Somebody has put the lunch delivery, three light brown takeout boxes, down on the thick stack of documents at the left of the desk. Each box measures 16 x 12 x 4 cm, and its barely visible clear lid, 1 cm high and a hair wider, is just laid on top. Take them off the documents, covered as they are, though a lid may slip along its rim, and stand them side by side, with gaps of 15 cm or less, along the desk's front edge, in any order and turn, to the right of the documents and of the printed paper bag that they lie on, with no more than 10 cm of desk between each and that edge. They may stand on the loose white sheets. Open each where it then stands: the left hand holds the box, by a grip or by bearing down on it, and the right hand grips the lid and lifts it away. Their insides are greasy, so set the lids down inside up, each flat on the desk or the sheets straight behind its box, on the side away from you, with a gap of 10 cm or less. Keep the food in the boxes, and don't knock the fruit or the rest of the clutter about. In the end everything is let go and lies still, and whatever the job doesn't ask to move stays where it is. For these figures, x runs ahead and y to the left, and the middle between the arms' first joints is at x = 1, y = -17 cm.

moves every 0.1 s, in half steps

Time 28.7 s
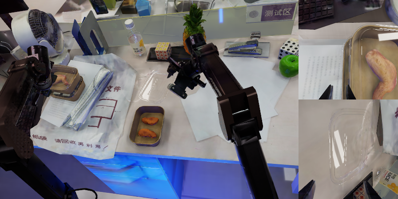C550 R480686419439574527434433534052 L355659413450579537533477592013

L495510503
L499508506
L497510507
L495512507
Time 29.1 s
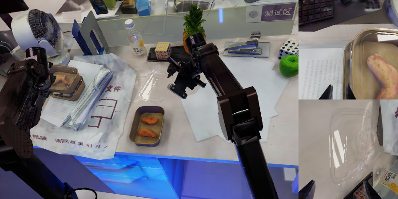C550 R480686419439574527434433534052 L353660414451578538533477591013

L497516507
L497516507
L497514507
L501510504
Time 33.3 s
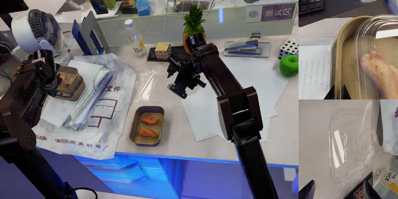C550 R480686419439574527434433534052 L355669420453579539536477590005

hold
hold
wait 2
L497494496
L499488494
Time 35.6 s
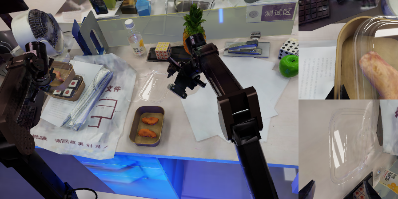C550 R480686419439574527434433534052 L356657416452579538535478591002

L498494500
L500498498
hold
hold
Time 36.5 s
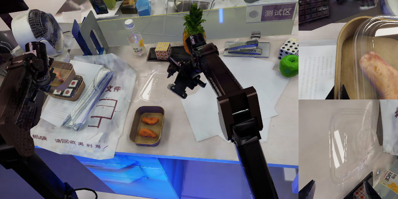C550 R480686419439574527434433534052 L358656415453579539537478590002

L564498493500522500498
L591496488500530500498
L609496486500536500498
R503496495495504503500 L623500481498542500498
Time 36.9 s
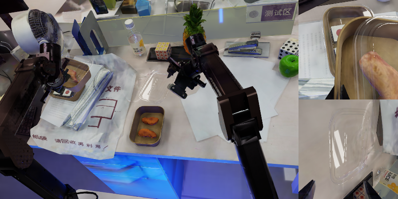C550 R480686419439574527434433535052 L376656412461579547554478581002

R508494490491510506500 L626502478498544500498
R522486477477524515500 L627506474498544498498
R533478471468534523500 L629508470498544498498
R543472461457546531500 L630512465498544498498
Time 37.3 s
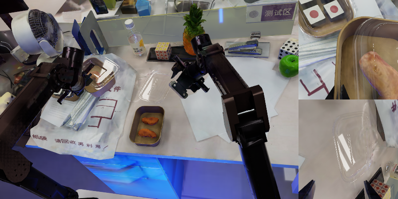C550 R484684413436573525447435554052 L401656406475579555574479564002

R548470456450554535500 L631516461498544498498
R550468453446556537500 L630518459498546498498
R547466452445556540500 L628520458498546498498
R547468452445558540500 L630518455498546498498
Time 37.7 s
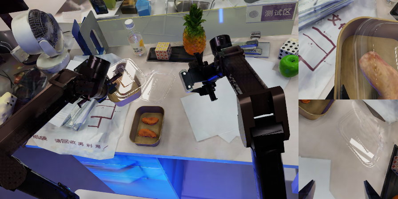C550 R494678403430567526485451586052 L425659397491580559589480540002

R547470452444558538500 L630520455498544498498
R546472454444556538500 L632522455498544500498
R548474454442556538500 L632526455498546500498
R548484454440554535500 L632522455498546498498
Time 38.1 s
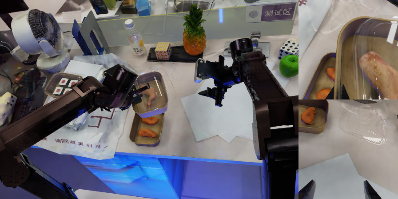C550 R502673394427561530522480595052 L446663389505581559597482518002

R547490452437552533500 L632518457498546498498
R545504450433548532500 L621528461498540498498
R545512450431546532500 L607538464498536498498
R545522448427544531500 L582554473498528498498
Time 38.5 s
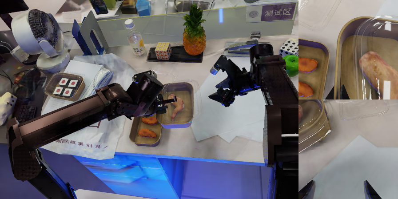C550 R513673384425559530554528580052 L470669380520581555598482491002

R543528448426542529500 L565564481498522498498
R543530448424540528500 L543582489498514498498
R543532448424538528500 L527594494498508498498
R543536448424538530500 L520594496
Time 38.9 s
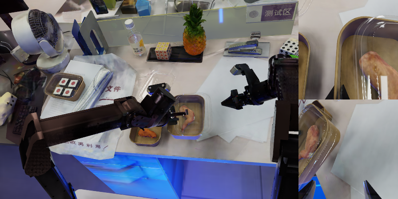C550 R521677374422559523562566542052 L476685378522582552597483485002

R543534448424540530500 L520590498
R535530452432536528500 L518570498
R532526457438532525500 L516554499
R520518469455522519500 L514536499
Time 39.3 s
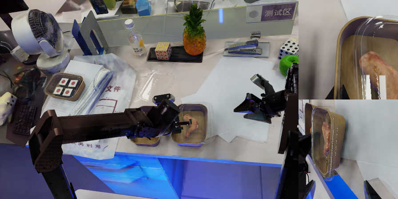C550 R528681367419555519556583499052 L477697378523582553597482485002

R512512479468514515500 L510530498
R502506489484506509500 L507522496
R499504496491504506500 L507518496
L507512496
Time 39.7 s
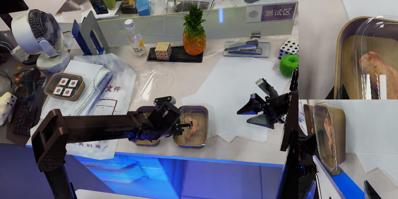C550 R530682365418554517553584489052 L478700378524581553597481485002

L505510497
L503508495
L503508495
L503508495
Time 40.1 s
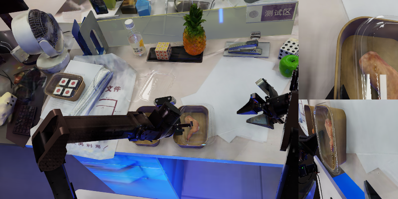C550 R529682365417554517552584488052 L478700378524581553597481485002

L503508495
L503508495
L503508495
L501508496
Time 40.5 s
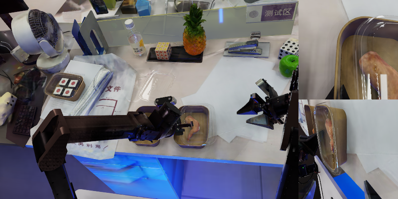C550 R529682365417553517552585488052 L478700378525581553597480485002

L499506496
L499506496
L499506496
L499506496
L499506496
L499506496
L499506496
L499506496
L497504496
L497504496
R491504504 L498504498
R483510506500498500500 L500504498
R462520516502494500500 L500504498
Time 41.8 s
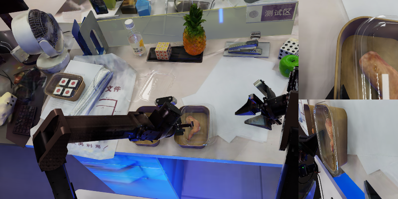C550 R527683365417553516552585488052 L479701378525581553597480484002

R446528525502494500500 L498504498
R437534529502494500500 L497504496
R435534532500496500500 L497504496
R460522522 L497504496
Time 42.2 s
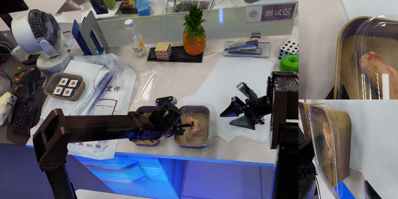C550 R516689369416553512552585490052 L479701378525581553597480484002

R463516518 L497504496
R458514517502500500500 L497504496
R448510517 L498502498
R448504515 L498502498
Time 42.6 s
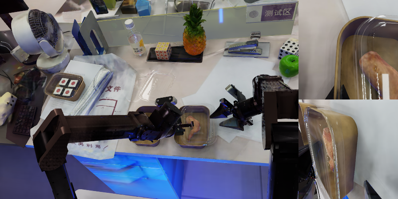C550 R507693371416553511552585490052 L479701378525581553597480484002

R464500511 L498504498
R474496511 L497504496
R490494510504502499486 L497502496
R497494507504502497486 L498502498
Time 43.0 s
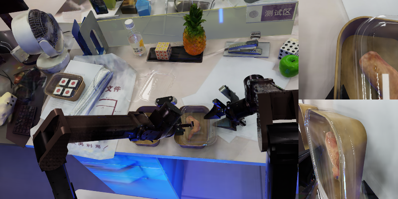C550 R503693372416553511552585490047 L479701378525581552597480484002

R505494505502502498476 L498504498
R511496504504500497483 L497502496
R513496503504500497477 L498502498
R513498503504500497485 L498502498
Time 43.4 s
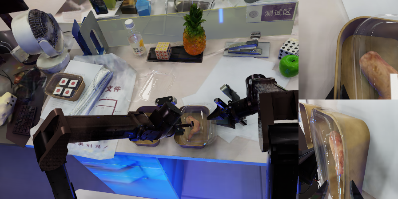C550 R504692372415551512550586491022 L479701378525581552597480484002

R513506503501502494479 L498502498
R513514503500502488482 L497502496
R513516503499502486484 L497502496
R513518503499502486484 L497502496
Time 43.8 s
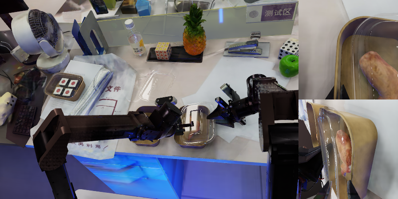C550 R503690372413547512547588492017 L479701378525581552597480484002

R515518503499502486484 L498502498
R515510503500502488490 L498502498
R515502503500502490490 L498502498
R515482503501502496490 L497502496
R517464503500502502490 L497502496
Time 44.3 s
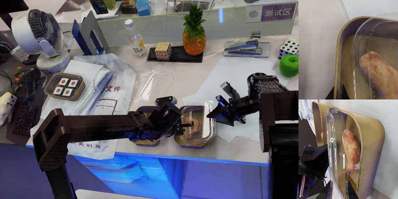C550 R504686372411544511544590492013 L479701378525581552597480484002

R525452503501504504487
R531448502503506505490 L498502498
R543450499504510501493 L498502498
R549454498506510499495 L498502498
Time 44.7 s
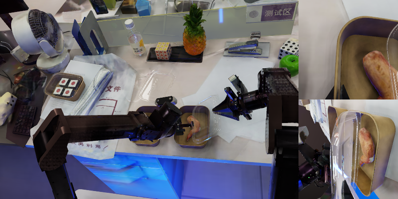C550 R508678372409540515538592490006 L479701378525581552597480484002

R536466499504508499495
R530472496504506499500 L498502498
R526476497504506499496
R526474499504506499496
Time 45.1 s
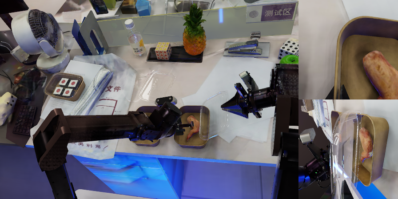C550 R516673371411540521538592487006 L479701378525581552597480484002

R523478502504506499496
R516482501
R514482499504504499496
R514484499
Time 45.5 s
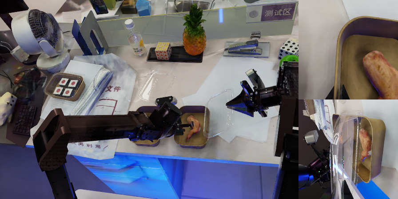C550 R519670371411540523537592486006 L479701378525581552597480484002

R514484499504504499496
R512486500
R511486502504504499496
R504488501
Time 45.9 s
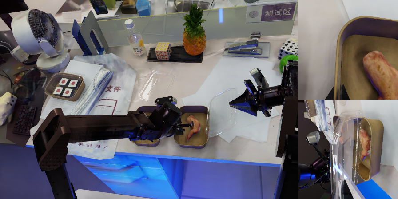C550 R521669371412540525537592486006 L479701378525582552597480484002

R502490502
R500494502
R500494502
R500494502
R500494502
R500494502
R500494502
R500494502
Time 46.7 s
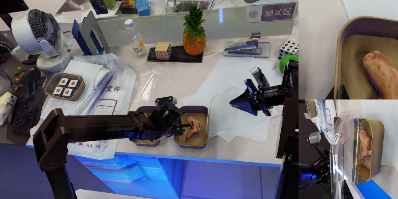C550 R521669371412540526537592486005 L478701378525582552597480484002

R500496502
hold
hold
R499496506510496498496 L500500498500500500515
R496494511517492494496 L500500498500500500515
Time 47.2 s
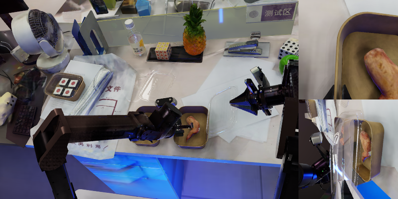C550 R522668371412540526538592489005 L477703376523583550597483483010

R492488522540482488496 L502488500504498497511
R488486531556474483496 L509466504509496492500
R486482544576468474496 L503444495508496490500
R486480550586462472496 L498426488510494490500
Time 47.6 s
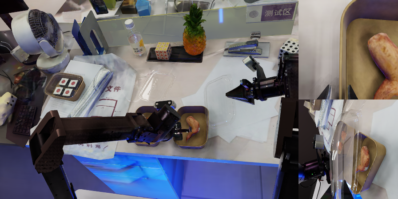C550 R520664377412539527546584528005 L475700372523585548597484482016

R486478554594460469496 L478420494510488490500
R486482552594460469496 L460424502511482492500
R486484552595460466496 L428430527511472492500
R484486554595458466496 L407436545511464492500
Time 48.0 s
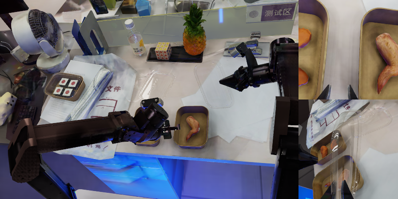C550 R517661385412539528546550574005 L467691370521584549598484487016

R485498556595456464496 L388440560511456492500
R485510556592456463496 L382442563513454491500
R485528558590454461496 L379444565513454493500
R486538560590454459496 L379444565513454493500
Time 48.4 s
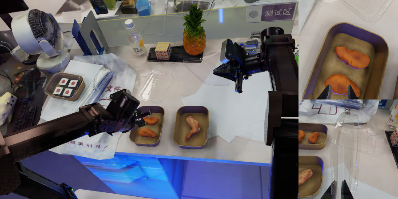C550 R514662398412541526521484596005 L441682380506584554598483514016

R484550560590452459496 L379444565513454493500
R484556560589450457496 L377444566513454495500
R484558562589450457496 L376444564513456495500
R484558560587450458496 L377442566513458495500
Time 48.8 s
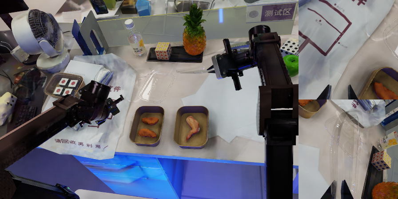C550 R511671410415547523484435574005 L416676389491583555590483540016

R485558558581454459496 L383442565513456495500
R486558554578456460496 L385444566514454497500
R487560546562466465496 L391448567514450497496
R487560537549472472496 L394450569514446499500
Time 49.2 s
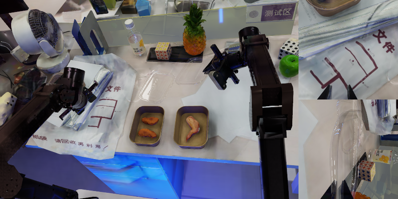C550 R509681419419554524455417533005 L394669399477583551575482563014

R489560527530484478496 L398452570514440499500
R489562518517490482496 L400452571515436501500
R492560512505496487496 L411456565515438503500
R495558507502500489496 L420460557515442503500
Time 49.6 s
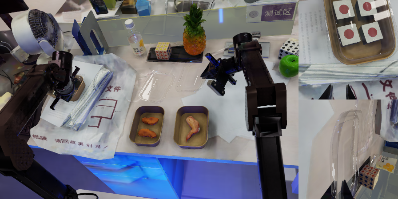C550 R506690422422558524447418522005 L377665410461583540549482585013

R501550504500502490509 L441466541513456503500
R503540505500502490500 L455470532513468503500
R507532505496500482514 L476474521513480503500
R510534500493500475509 L483476518515488505500
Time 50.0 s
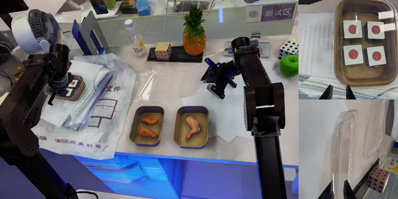C550 R507696422426562523442422523013 L371664413455583534536482592013

R513534495491500473515 L489476515513492505500
R513532493491500473509 L489476517513494505500
R527524491492502479508 L489476517515494505500
R540516486495502485500 L489478518515494505500
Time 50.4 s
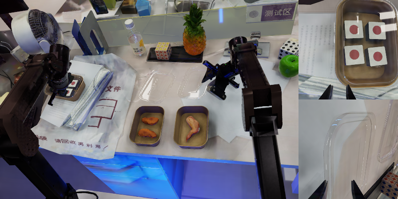C550 R509699420433572520433430526026 L371664412455583533536483592013

R550492484498502492510 L489476518515494505500
R558468484501502494508 L489474518515494505500
R554438485501500496518 L489474518515494505500
R548426484501498496514 L489474518515494505500
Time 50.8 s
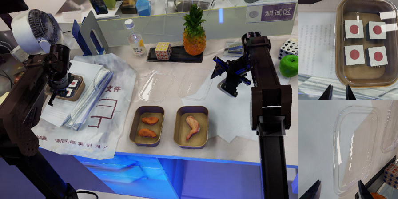C550 R520691418435573521432432527043 L371664412455583533536483592013

R531442483500498498513 L489474518515494505500
R521470483496498499506 L489474518515494505500
R510496488 L493480514513496503500
R503504493 L495486507506496501500
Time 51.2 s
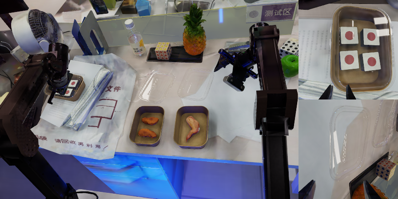C550 R523684417435573521432432526052 L370661414453580537534478591013

R500508498 L497492505
R500508498 L496498503
R500508498 L498504500
R500506500 L498502500
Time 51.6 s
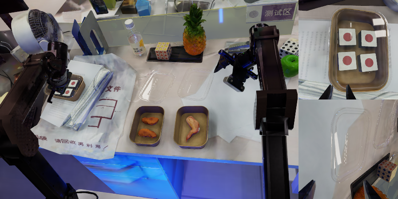C550 R523685416435573520432432527052 L370660415453580537534477591013

L498502500
hold
R500504500
R500506500
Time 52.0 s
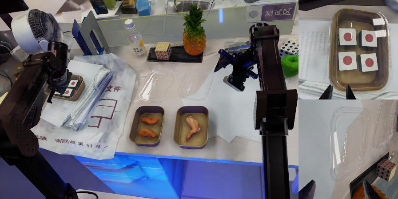C550 R523684416435573520432432526052 L370660415453580537534478591013

R500506498
R500506498
R500504500
hold
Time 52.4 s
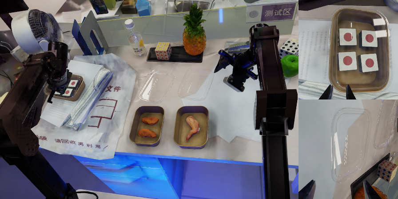C550 R523685416435573520432432527052 L370661415452580537533478592013

hold
hold
hold
L491506498
R500504500 L485512497
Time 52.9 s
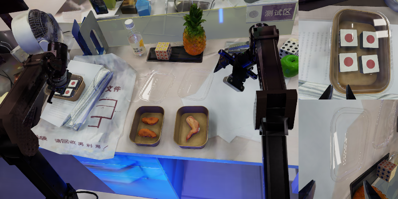C550 R523685416435573520432432526052 L369662414452580536533478592013

R502504500 L469524496502502502500
R502504500 L458532496
R502504500 L453536499
R504504499 L462532502506504499500
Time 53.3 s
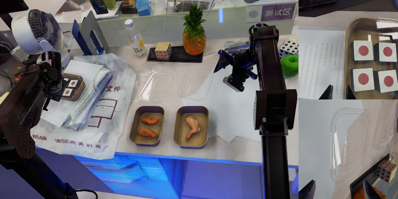C550 R523685416435573520432432526052 L360668412450579535532479592013

L475522505506504499500
L481516508504504497500
L486516509504504497500
L485518507
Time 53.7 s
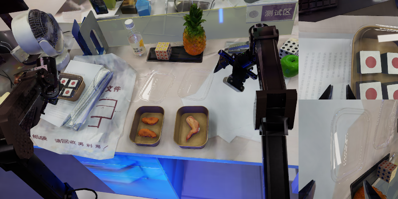C550 R523685416435573520431432526052 L355672413450579537532477592013

L495514507
L496510509
L498512509
L496516509
